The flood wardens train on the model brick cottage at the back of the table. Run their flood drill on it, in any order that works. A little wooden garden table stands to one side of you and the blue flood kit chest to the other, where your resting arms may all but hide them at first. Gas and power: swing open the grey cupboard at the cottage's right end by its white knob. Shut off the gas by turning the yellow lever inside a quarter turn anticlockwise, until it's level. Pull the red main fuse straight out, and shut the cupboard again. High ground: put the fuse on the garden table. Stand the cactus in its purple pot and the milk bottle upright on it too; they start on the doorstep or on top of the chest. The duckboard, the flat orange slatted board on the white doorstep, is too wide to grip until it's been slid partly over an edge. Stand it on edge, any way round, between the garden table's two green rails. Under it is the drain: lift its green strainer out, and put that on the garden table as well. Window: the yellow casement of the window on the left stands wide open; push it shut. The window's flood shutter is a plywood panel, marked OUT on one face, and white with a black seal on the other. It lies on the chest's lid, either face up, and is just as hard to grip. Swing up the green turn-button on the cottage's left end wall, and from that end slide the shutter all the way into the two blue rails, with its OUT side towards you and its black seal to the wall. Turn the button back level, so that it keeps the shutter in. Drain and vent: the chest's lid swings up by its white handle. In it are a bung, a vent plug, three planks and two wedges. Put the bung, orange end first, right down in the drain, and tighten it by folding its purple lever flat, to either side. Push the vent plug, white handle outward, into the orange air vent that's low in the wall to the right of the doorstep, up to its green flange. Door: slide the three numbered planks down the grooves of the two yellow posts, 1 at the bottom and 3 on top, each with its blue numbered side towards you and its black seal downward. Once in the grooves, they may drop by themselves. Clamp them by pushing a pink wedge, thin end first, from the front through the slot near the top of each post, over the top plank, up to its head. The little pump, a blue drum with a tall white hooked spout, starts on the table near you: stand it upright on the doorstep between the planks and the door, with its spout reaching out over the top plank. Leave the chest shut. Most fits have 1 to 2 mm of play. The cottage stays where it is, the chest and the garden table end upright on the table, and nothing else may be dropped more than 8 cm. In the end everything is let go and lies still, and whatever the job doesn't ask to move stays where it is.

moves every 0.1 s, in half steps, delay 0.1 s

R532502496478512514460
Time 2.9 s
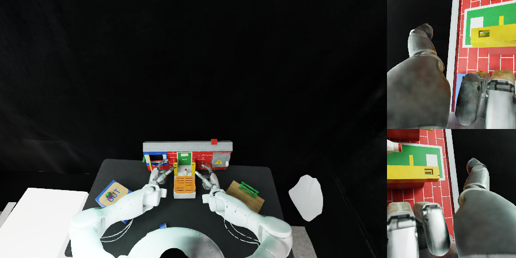C547 R517755399414492550462444427095e593716300 L475750403585487551461550577099e399715307

R562504492455526529460
R578506501453532533464
R584508510454532531478
R588510513457536531494
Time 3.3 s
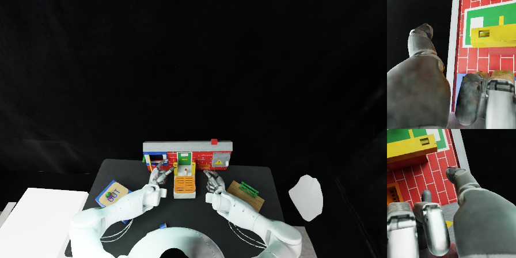C547 R533756399430495571467414461030e599714294 L475750403585487551461550577099e399715307

R592510515458538532500
R592508518461540534500
R592504523464542534500
R588504528466544535500
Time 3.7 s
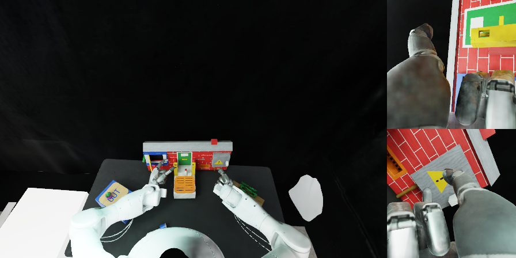C547 R553758403456505590485401498030e602713291 L475750403585487551461550577099e399715307

R587502532469546534500
R546500518485524519500
R507498505
hold
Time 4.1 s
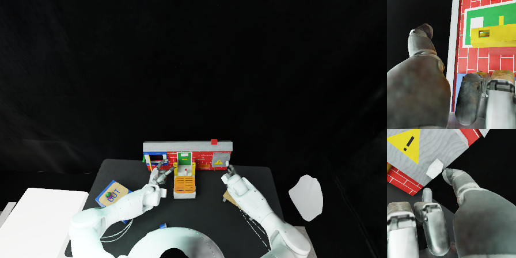C547 R564758407473512596501401513030e600713293 L475750403585487551461550577099e399715307

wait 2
R495500518
R489502536
R489500534
R491500528
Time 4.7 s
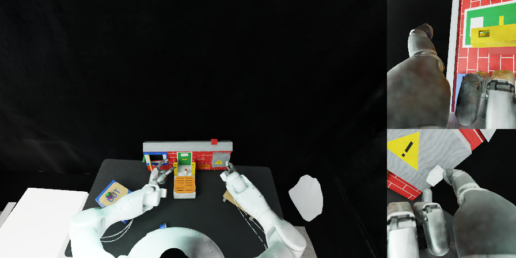C547 R563758412473512596501401513030e598713296 L475750403585487551461550577099e399715307

R494500515e493486517
R496500502e501486508
hold
hold
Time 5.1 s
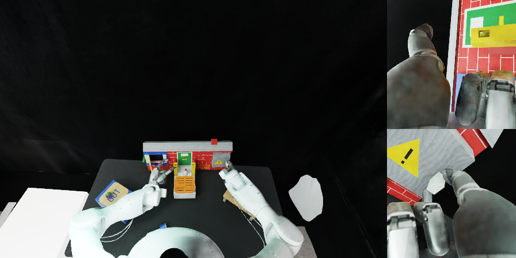C547 R562759414473512596501401513030e597712298 L475750403585487551461550577099e399715307

hold
R500500500500500500488
R500500500500500500488
hold
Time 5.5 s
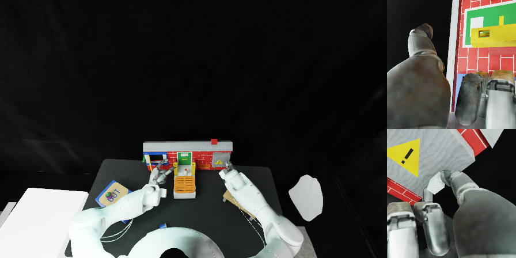C547 R562759414473512596501401513021e597712298 L475750403585487551461550577099e399715307

hold
hold
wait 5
R492498487
R485498472500496500500
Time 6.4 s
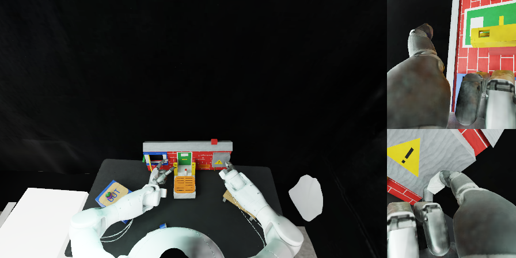C547 R561759413473512596501401513021e597712298 L475750403585487551461550577099e399715307

R481498472500494500500
R480498473500494500500
R478498475500494500500e512482496
R476498478501494498500e512480501
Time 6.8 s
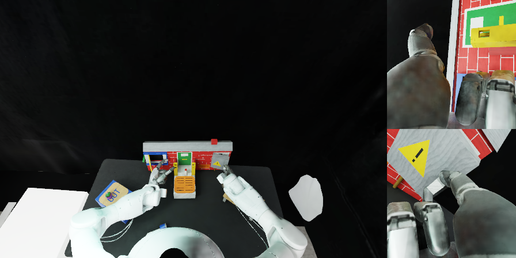C547 R556759406468512594501401513021e600712295 L475750403585487551461550577099e399715307

R475498480
R474498482501496498500
R471498485500494500500
R470498487500494500500e501486508
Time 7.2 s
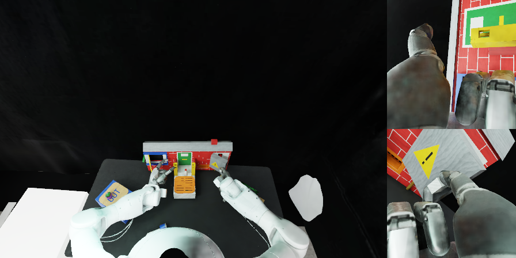C547 R550759402464512593500401513021e600710295 L475750403585487551461550577099e399715307

R466498489501494498500e498484513
R466498493501494498500
R478498497
R493498500
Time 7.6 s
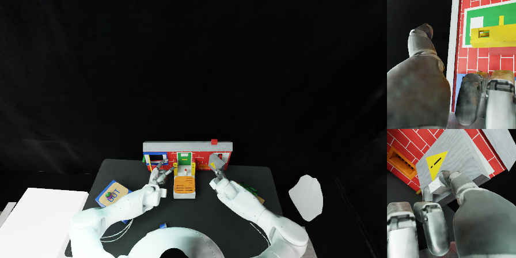C547 R544759400461512591499401513020e600709296 L475750403585487551461550577099e399715307

hold
hold
R497498500500500500522
R497498500500500500522
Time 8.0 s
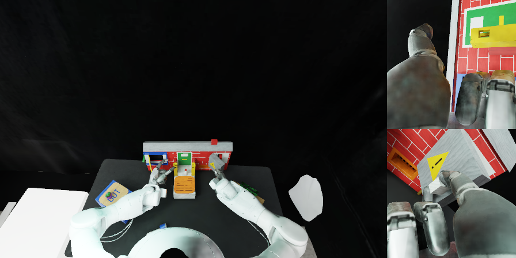C547 R543758401461512591499401513030e600709297 L475750403585487551461550577099e399715307

R498502499499500502509
hold
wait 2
R520496475498498499500
R539492451
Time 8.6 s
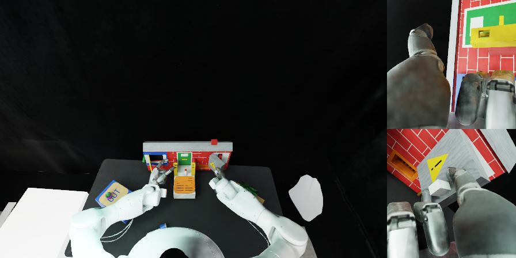C547 R545758398460513591499401513038e602707295 L475750403585487551461550577099e399715307

R564492489499490494500
R580492529499482492500
R572490548499484492500
R557492552499484492500e494466525
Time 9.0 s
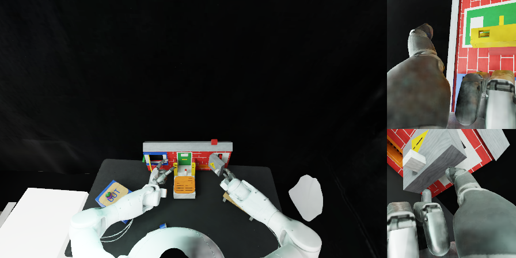C547 R560756401452516586493401514038e606701293 L475750403585487551461550577099e399715307

R502494546499490494500e481482538
R455494539
R441500508
R446500479
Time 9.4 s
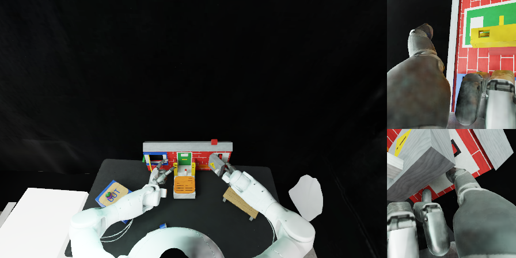C547 R555755408449518584490402514038e602699298 L475750403585487551461550577099e399715307

R447502478
R445500484
R444500493
R444500500
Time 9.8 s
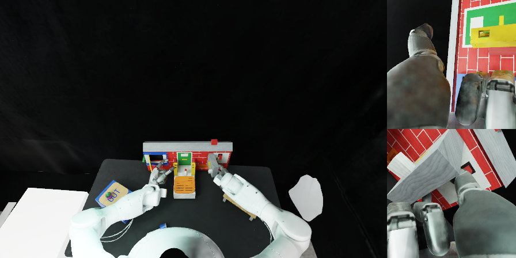C547 R543756404449518584490402514038e600701301 L475750403585487551461550577099e399715307

R449500506e478494528
R456500511e477488530
R477498508
R494500501
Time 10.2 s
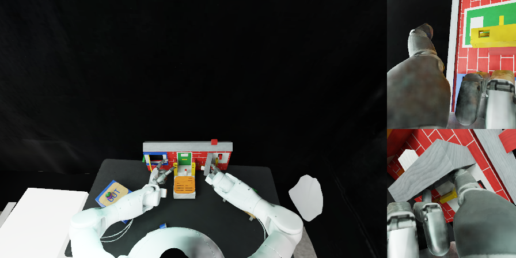C547 R534756406448518584490402515038e596701305 L475750403585487551461550577099e399715307

hold
hold
R523500506500500500495
R544500511500500500495
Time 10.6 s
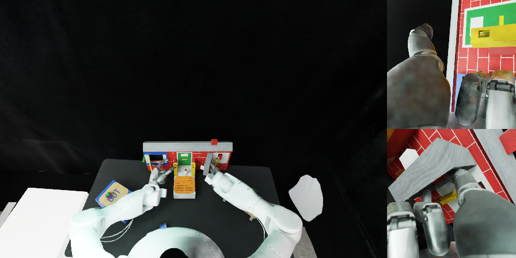C547 R536756406448518584490402515037e597700304 L475750403585487551461550577099e399715307

R566490510505496503500
R583480507511490505500
R575478536514496508500
R559480563517502514500
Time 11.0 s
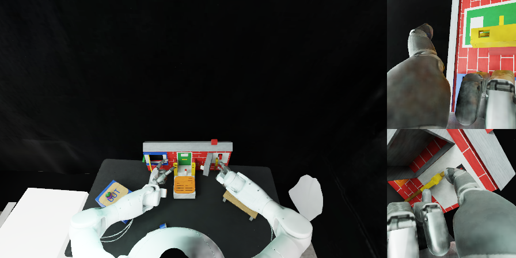C547 R552753411445510583494400507035e601697301 L475750403585487551461550577099e399715307

R527488538510500510500
R505498506
R498500499
hold
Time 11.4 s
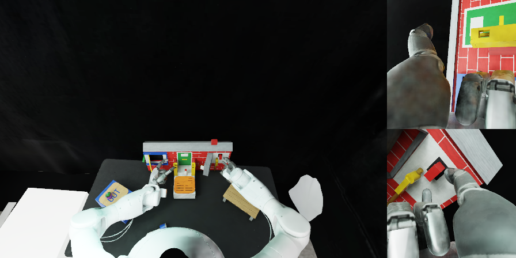C547 R555751416445503583498400503035e599698303 L475750403585487551461550577099e399715307

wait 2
R492500511
R483502525
R477502526498500499500
R478500524
R488500514
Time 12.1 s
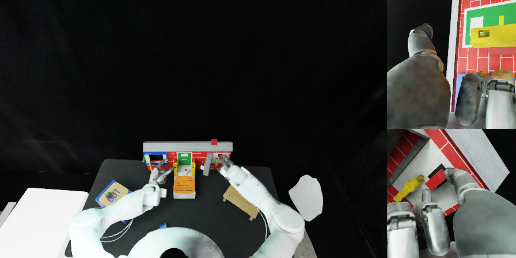C547 R552752421445504583497400503035e596699306 L475750403585487551461550577099e399715307

R495500504
hold
hold
R500500500500502500480
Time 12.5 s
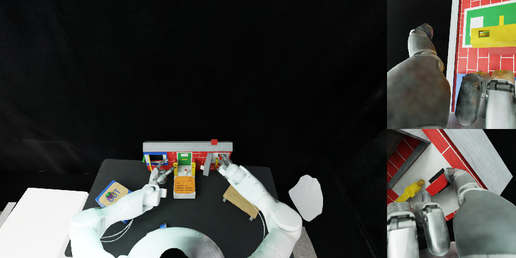C547 R551752421445504583497400503035e595699307 L475750403585487551461550577099e399715307

R500500500500502500480
R500500500500500500493
R500500500500500500493
R500500500500500500493
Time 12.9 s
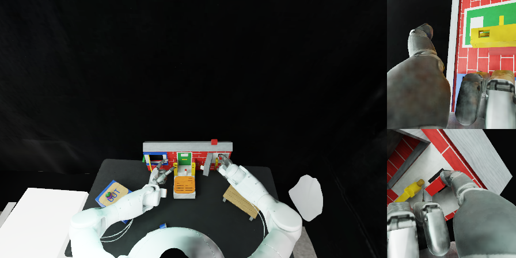C547 R551751421445504584497400503023e596699306 L475750403585487551461550577099e399715307

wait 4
R500500486
R501500474
R502502470
R502500470
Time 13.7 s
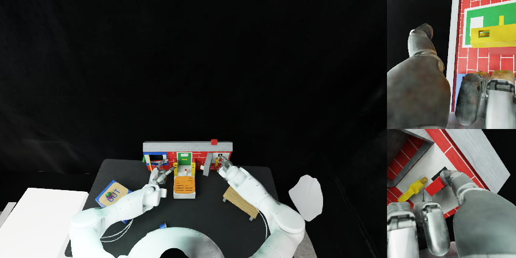C547 R551752417445504584497400503023e599698303 L475750403585487551461550577099e399715307

R505498457504494488490
R509496445506488475490
R516492453509480460490
R518490464511474446490
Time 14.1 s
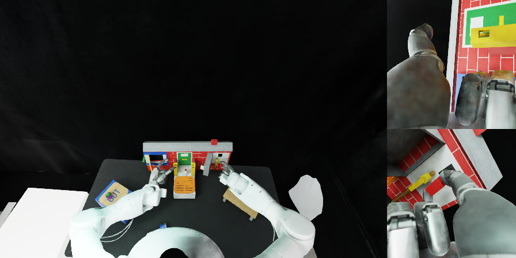C547 R553751407438512578478403497023e604695298 L475750403585487551461550577099e399715307

R518494464512472445490
R516496463512470448490
R518502461512470448490
R516508460512468448490
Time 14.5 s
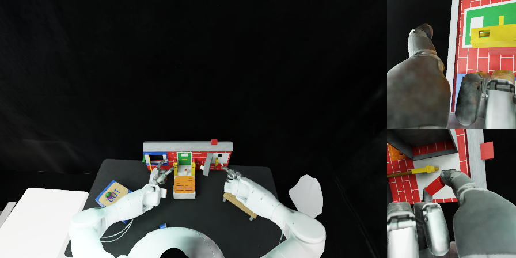C547 R556750398431533565442421479023e608688293 L475750403585487551461550577099e399715307

R515514457512468448490
R517518455512468448490
R518526454514468449490
R517532451514468449490
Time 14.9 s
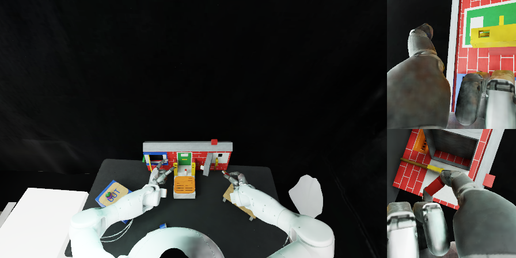C547 R559754388435555552424453454023e611683289 L475750403585487551461550577099e399715307

R519540448514466449490
R522544444516466450490
R530550443518464454490
R537556440518460457490
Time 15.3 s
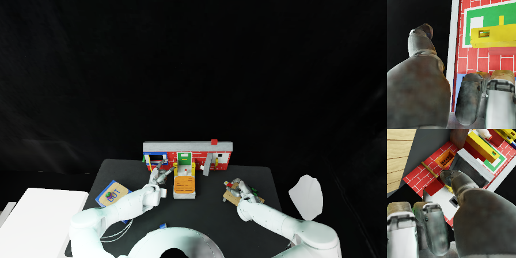C547 R564764376447573543430490430023e612682285 L475750403585487551461550577099e399715307

R521532466510478475490
R506506495
Re503508492
Re503508492
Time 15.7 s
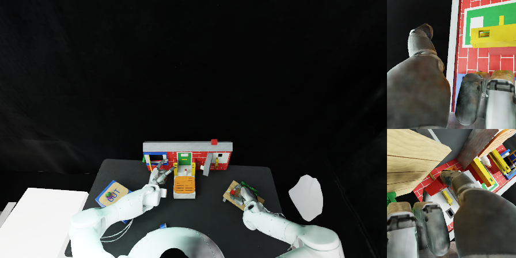C547 R567768372451576542436501423023e613683283 L475750403585487551461550577099e399715307

hold
hold
hold
hold
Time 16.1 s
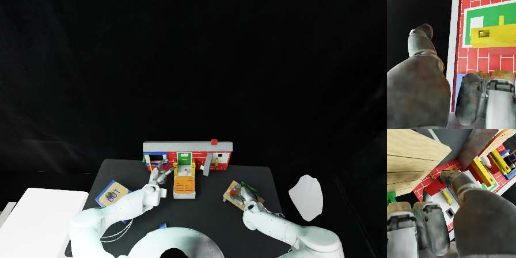C547 R567768372451577542436501423023e613684283 L475750403585487551461550577099e399715307

R500522500
R500542500
R498526499
R498504499
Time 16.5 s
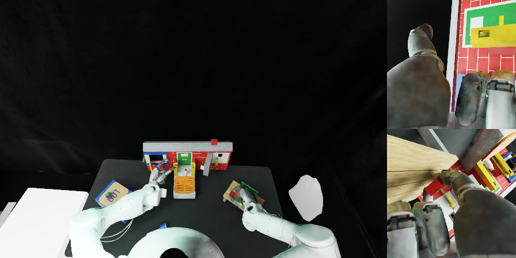C547 R567773372451577542436501423023e612685285 L475750403585487551461550577099e399715307

hold
hold
R500500500500500500514
R500500500500500500514
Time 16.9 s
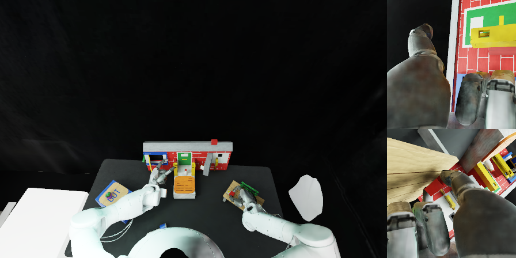C547 R567773372451577542436501423025e612685285 L475750403585487551461550577099e399715307

R500500500500500500508
hold
hold
hold
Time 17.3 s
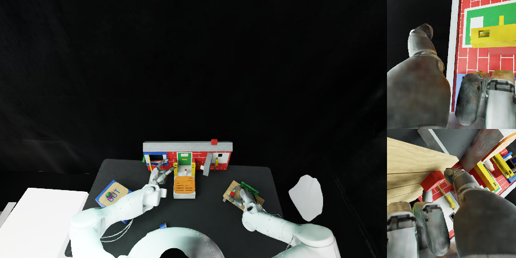C547 R567773372451577542436501423033e613685284 L475750403585487551461550577099e399715307

R506480495
R511458491
R509472494
R503494500
hold
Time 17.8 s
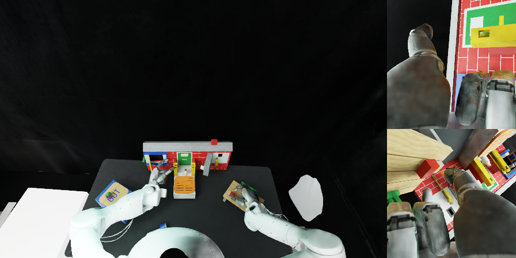C547 R569768371451577542436501423033e614683280 L475750403585487551461550577099e399715307

hold
R494472505498504506540
R490444510498508510540
R475448532492518529536
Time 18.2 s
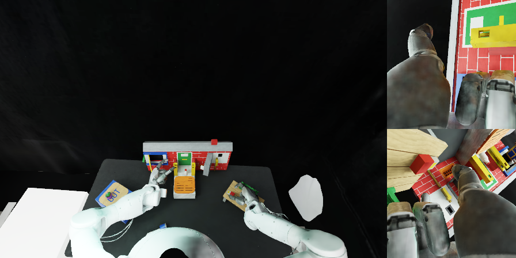C547 R567762372449575542434498425070e614683280 L475750403585487551461550577099e399715307

R460460547490528546521
R457466548489528551509
R462470547489526551500
R463476545489524551500
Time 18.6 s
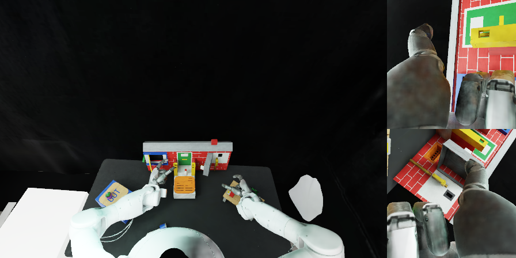C547 R559754382433556549427464442090e613683284 L475750403585487551461550577099e399715307

R465480544488524552500
R465486539488524552500
R466490538489522551500
R466494538491522552500
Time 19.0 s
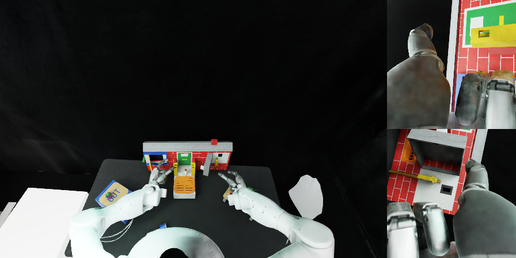C547 R552751392425532558439431460090e610688290 L475750403585487551461550577099e399715307

R468496536489524554500
R469500534488522552500
R469504534489520554500
R470508533491520555500
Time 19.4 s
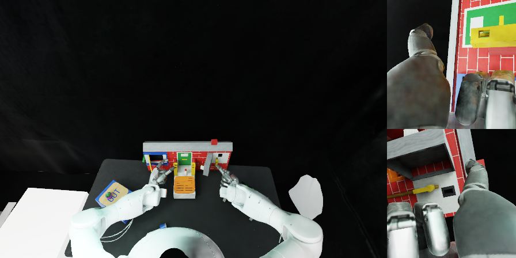C547 R545751400429506570468408476090e605695295 L475750403585487551461550577099e399715307

R471510531489520554500
R473514532488518555500
R474516533490516556500
R485508519495510531500
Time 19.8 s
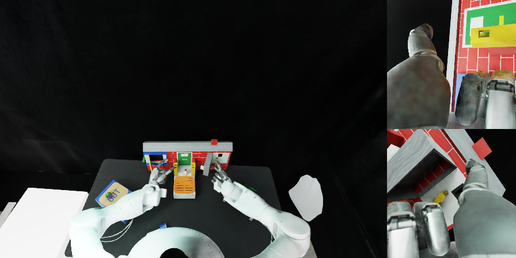C547 R539753407442484580508401486090e601702299 L475750403585487551461550577099e399715307

R495502504
hold
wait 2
R501500513
R500500527
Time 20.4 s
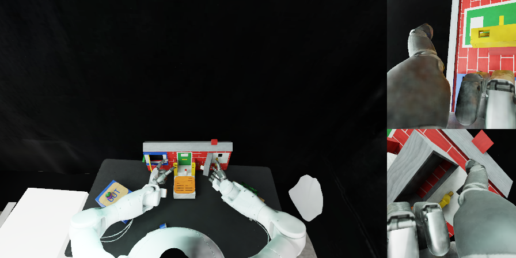C547 R539754408444483581510402486090e598704301 L475750403585487551461550577099e399715307

R497498532
R498498530
R507502517
R517504504
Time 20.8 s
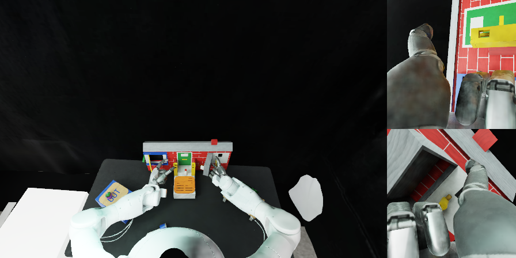C547 R539754414444482581510402486090e596705304 L475750403585487551461550577099e399715307

R524508500
R527510500
R529508501
R530504502
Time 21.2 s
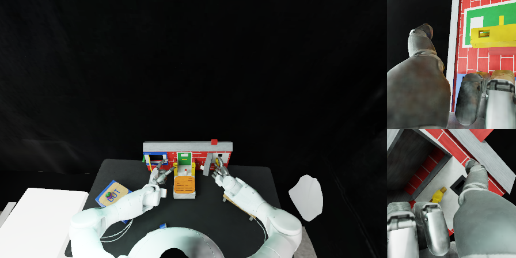C547 R545755414443482581510402486090e597705303 L475750403585487551461550577099e399715307

R530498502
R530492502
R527486500
R524482500
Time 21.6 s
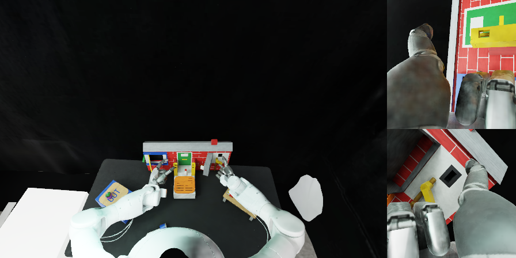C547 R551754414444482581510402486090e599703301 L475750403585487551461550577099e399715307

R519482501
R514480500
R507488500
hold
